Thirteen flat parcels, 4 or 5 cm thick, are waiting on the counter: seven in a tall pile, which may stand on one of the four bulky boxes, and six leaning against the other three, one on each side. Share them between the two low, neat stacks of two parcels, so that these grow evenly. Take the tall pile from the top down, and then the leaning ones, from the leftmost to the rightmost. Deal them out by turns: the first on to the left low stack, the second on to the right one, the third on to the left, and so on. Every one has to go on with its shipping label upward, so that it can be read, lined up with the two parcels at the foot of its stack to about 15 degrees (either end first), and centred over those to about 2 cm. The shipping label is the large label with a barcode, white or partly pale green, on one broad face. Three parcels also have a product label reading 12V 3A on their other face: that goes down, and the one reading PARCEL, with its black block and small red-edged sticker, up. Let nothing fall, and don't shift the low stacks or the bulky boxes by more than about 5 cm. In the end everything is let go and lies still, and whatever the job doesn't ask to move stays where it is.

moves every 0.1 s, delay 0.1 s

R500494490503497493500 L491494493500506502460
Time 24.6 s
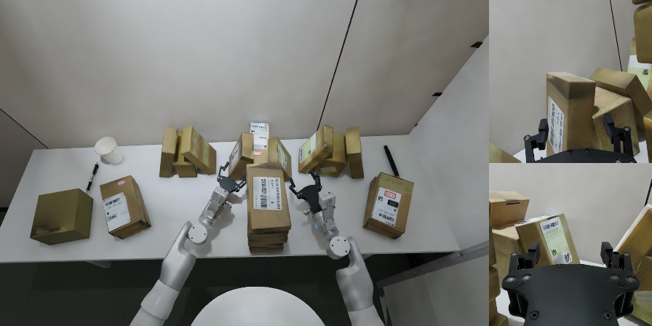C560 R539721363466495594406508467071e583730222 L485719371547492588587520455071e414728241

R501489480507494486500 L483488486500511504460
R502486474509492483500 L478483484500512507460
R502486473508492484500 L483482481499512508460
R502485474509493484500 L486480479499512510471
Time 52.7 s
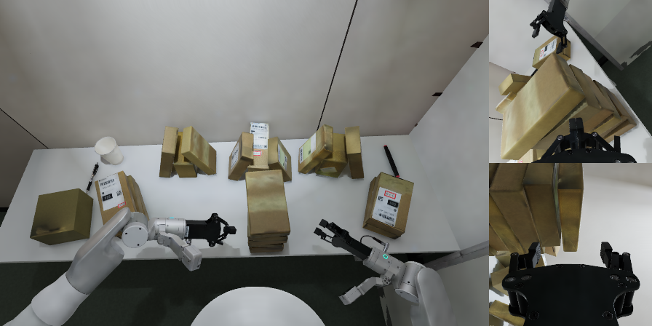C560 R543698309416498554498600500070e607706196 L486695307591541509478565427000e373676243

hold
L512504501
L523508502
L525504499
L521499499
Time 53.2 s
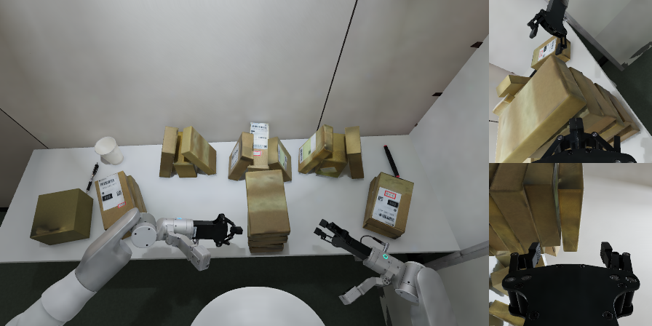C560 R543698309416498554498600500070e607706196 L493697307591541509478564427000e375679246

L520498499
L520498499
L520498498
L521498498
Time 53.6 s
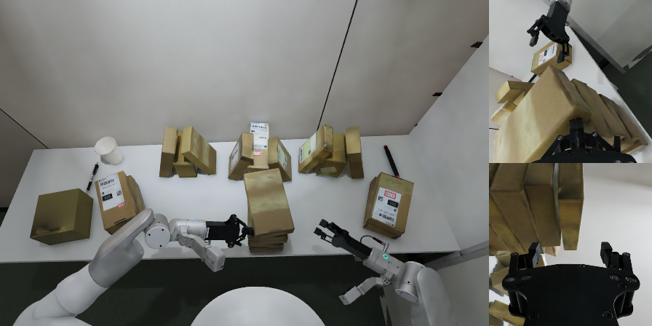C560 R543698309416498554498600500070e607706196 L501697306591541509478564427000e378683252

L521499498
L521498499
L520498499
L520498499
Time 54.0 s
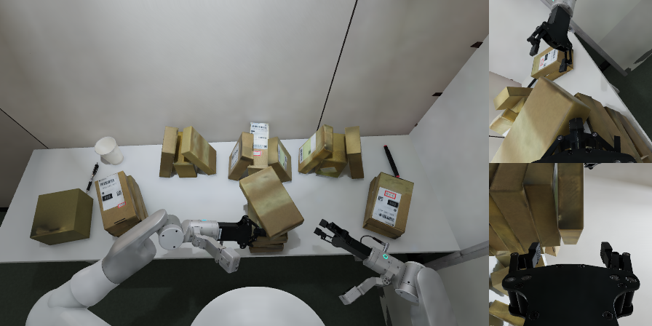C560 R543698309416498554498600500070e607706196 L510697306591541509478564427000e382686257

L502497499
L485495499
L485496502
L487497502
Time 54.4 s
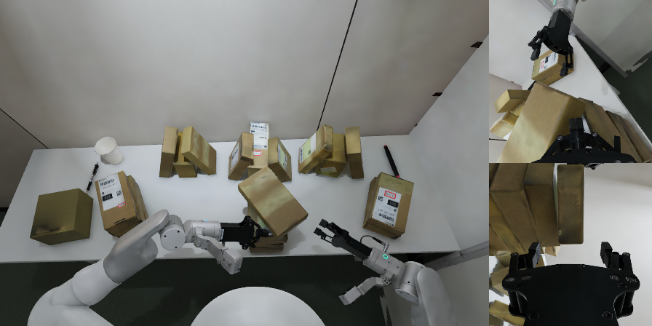C560 R543698309416498554498600500070e607706196 L508696305591541509478565427000e381686257

L486496500
L485496501
L488497501
L491497501
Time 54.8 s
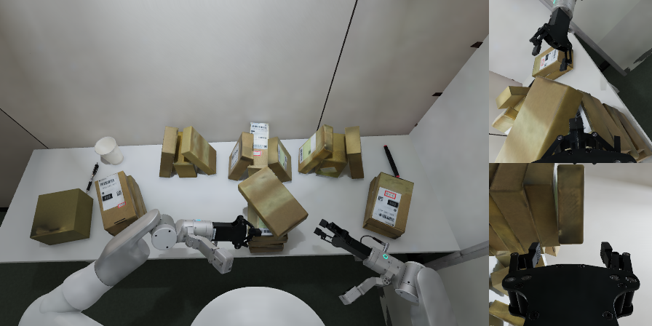C560 R543698309416498554498600500070e607706196 L503695305591541509478565427000e379684254

L492498501
L492498501
L491498501
L491497501
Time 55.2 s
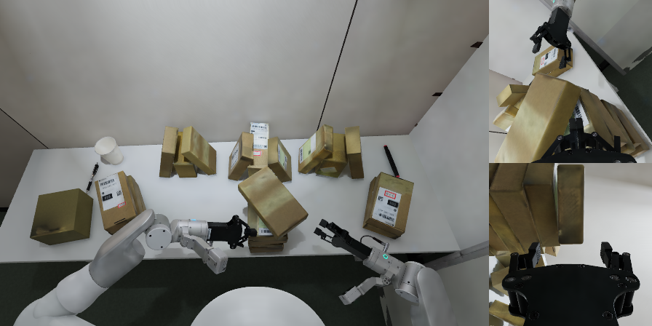C560 R543698309416498554498600500070e607706196 L500694305591541509478565427000e377682252

L495498502
L498499502
hold
L499499501
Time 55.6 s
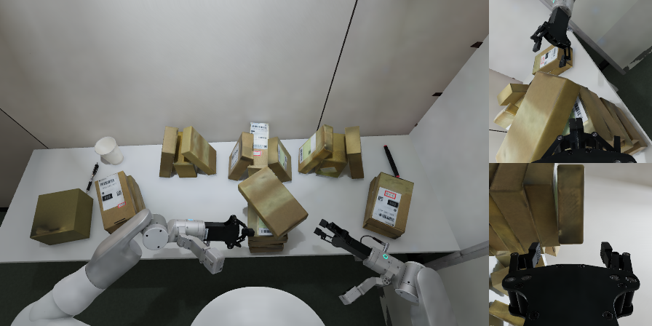C560 R543698309416498554498600500070e607707197 L499694305591541509478565427000e377681251

L499499501
L499499502
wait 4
R494499504
R487499507500499499500
R477498513
R471498517
R468498518
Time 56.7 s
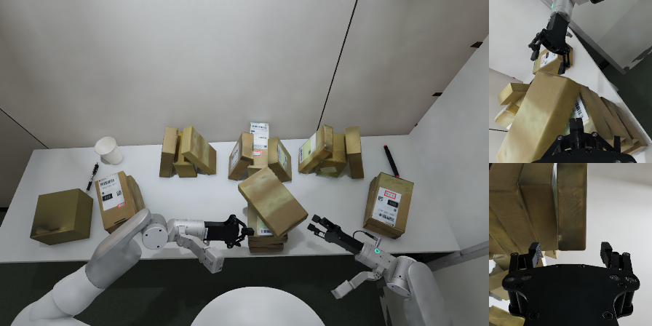C560 R535698315416500554499600499070e608708202 L499694305591541509478565427000e377681251

R477498512
R485498508
R489499507
R493499505500500500460
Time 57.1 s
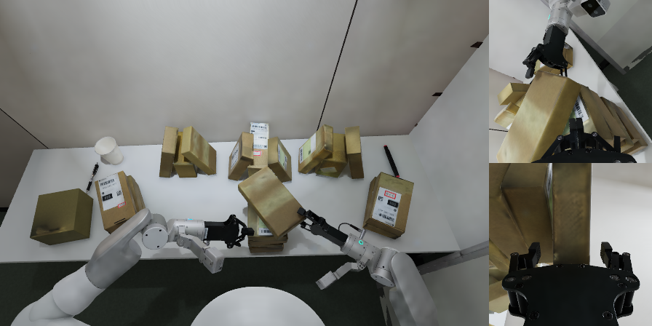C560 R528697319416499554499600500070e608711209 L499694305591541509478565427000e377681251

R498499502500500500460
R500499501500500500460
R501500501500500500460
R501500501500500500462
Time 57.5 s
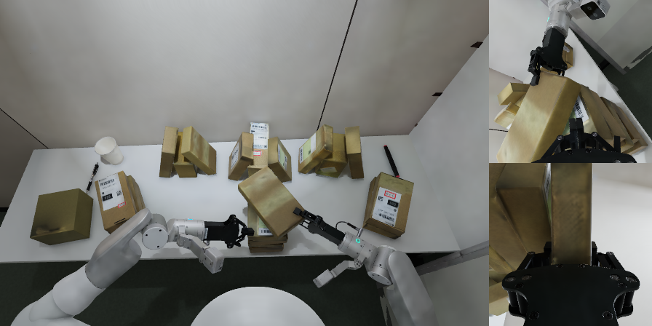C560 R527697319415500553499600500040e608711210 L499694305591541509478565427000e377681251

R501500501500501500462
R500500501500501500462
R500495500
R500491500
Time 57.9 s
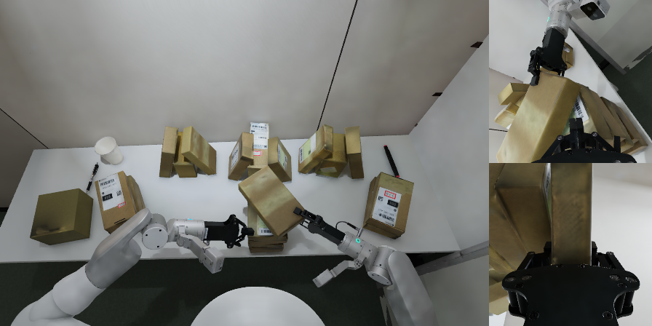C560 R527697319416500554499600499040e609711210 L499694305591541509478565427000e377681251

R500481500
R500473500
R514480494499504505490
R528492488497508509490
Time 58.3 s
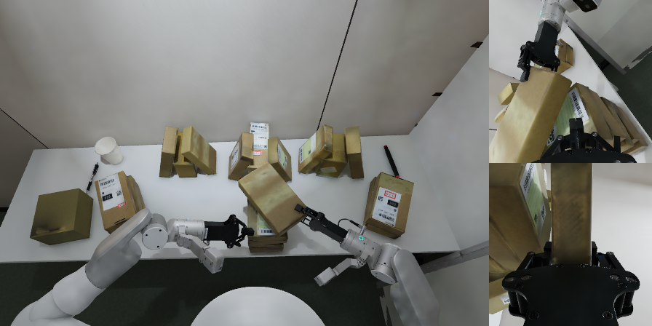C560 R529689319417498556497600499040e609709208 L499694305591541509478565427000e377681251

R524501489496508508490
R524501489496508508490
R530500488496510511490
R522501491497508508490
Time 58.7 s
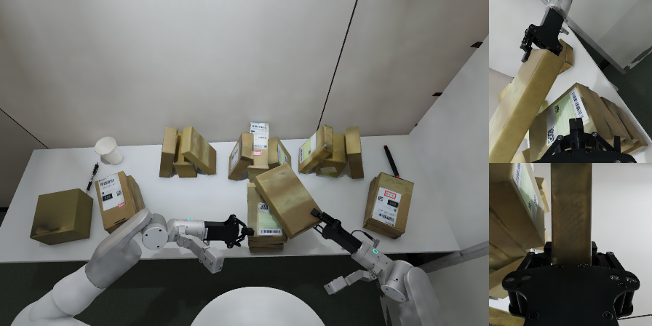C560 R541690314426491566484598494040e604709195 L499694305591541509478565427000e377681251

R522503491497508509490
R529503490496510512490
R534508490495511514490
R533509490496511514490
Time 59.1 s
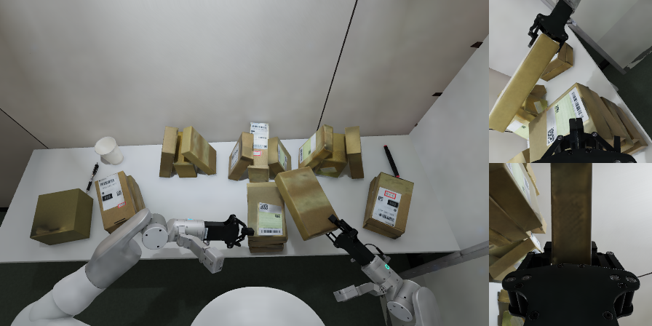C560 R552692310437485576468594492040e595708182 L499694305591541509478565427000e377681251

R532511491495511515490
R531512492495511515490
R530513494496511515490
R530514495496510515490
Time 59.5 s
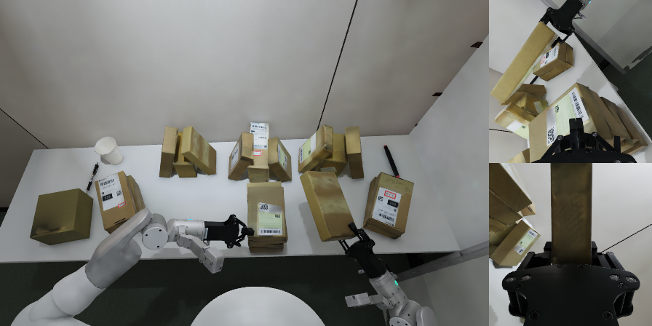C560 R565697307454478586447585493040e585707173 L499694305591541509478565427000e377681251

R528515496496510515490
R527516497497510515490
R526516498497510516490
R525516499497509516490
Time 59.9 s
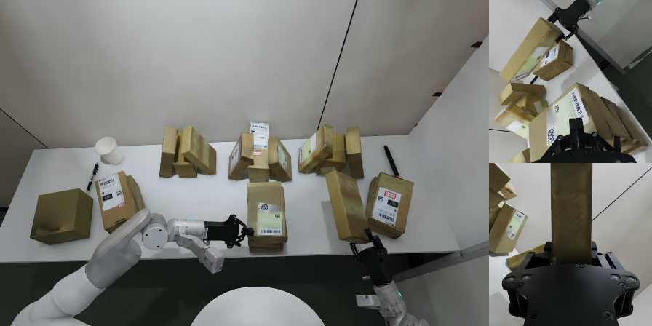C560 R576704306472474592429571498040e579707169 L499694305591541509478565427000e377681251

R524515501496509516490
R524515502496509516490
R513508501495500527490
R503502500494492539490
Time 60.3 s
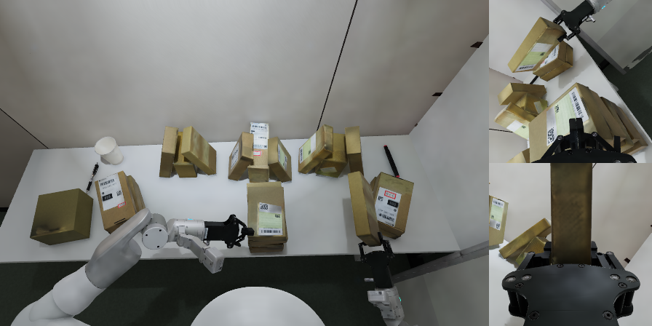C560 R586709307488473596411545502040e578706169 L499694305591541509478565427000e377681251

R496500500494487541490
R495500499494487541490
R496500499494487541490
R496501499493487541490
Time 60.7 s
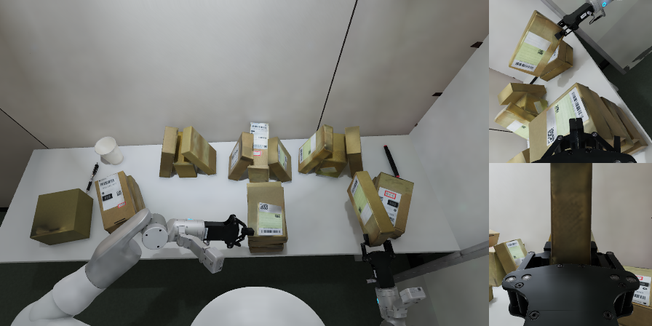C560 R586709306489473596403483484040e588700169 L499694305591541509478565427000e377681251

R496500500494487541490e510492502
R496499500494487541490e503497500
R507502502496497531490
R517507504498506519490
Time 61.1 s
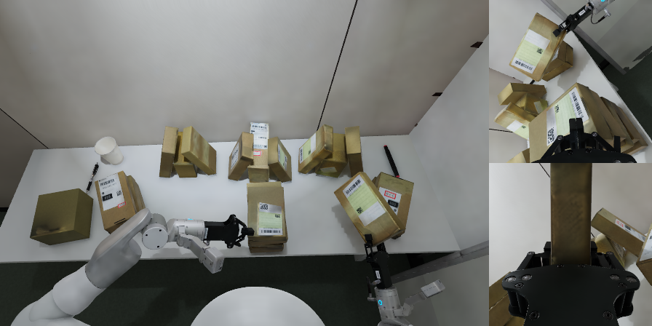C560 R587711307491475596430433476040e591698170 L499694305591541509478565427000e377681251

R519510506498510516490
R519509507497510516490
R517506508498510516490
R515503510498510515490
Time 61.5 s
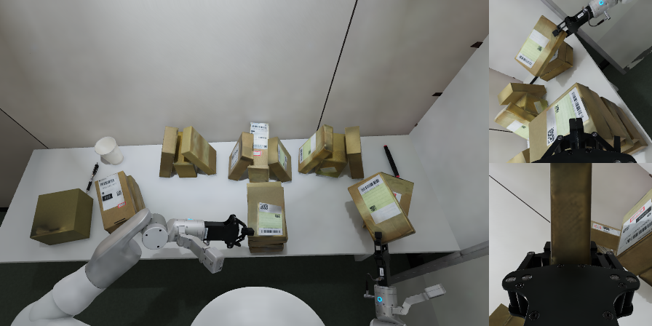C560 R595716309511479597445418489040e586703170 L499694305591541509478565427000e377681251

R513501512498511515490
R512498512499512515490
R510496514500512515490
R508495515500512514490
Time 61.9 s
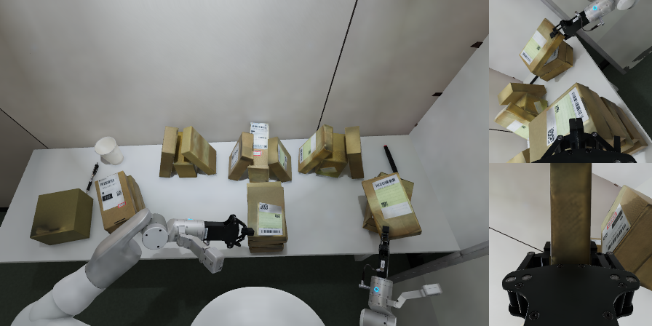C560 R602719314532488594463407501040e581711174 L499694305591541509478565427000e377681251

R506493516500513514490
R505491517500513514490
R502489519501513513490
R501488519502514512490e477531539
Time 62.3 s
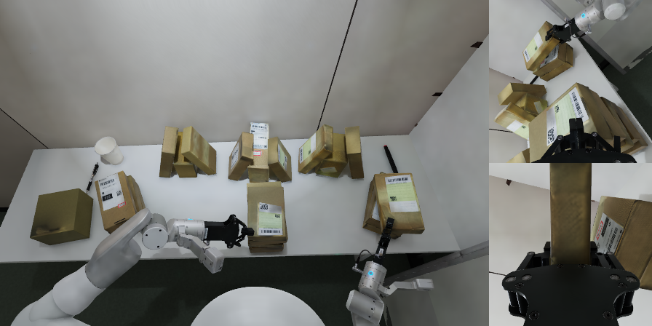C560 R605718320552499586483402509040e575721185 L499694305591541509478565427000e377681251

R499488519502513511490e476529543
R499489518502511510490
R499490515502509507490
R498492511502507505490
